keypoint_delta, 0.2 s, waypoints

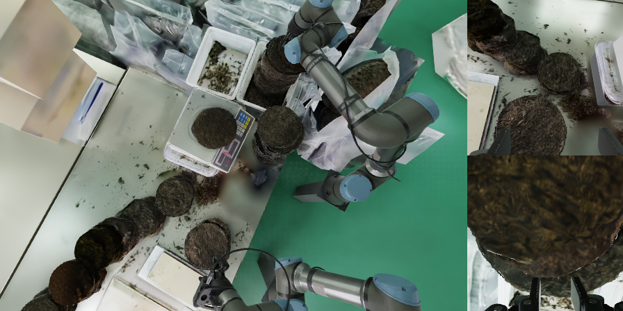R 230 1073 691, -21 98 5, -21 0 -98, 32. L -96 977 -231, -44 83 35, 41 -16 90, 81. Camera 1415, 0 99 17, 100 0 0

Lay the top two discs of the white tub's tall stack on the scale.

R569497420467457576476495570 L516543563485478511512504528
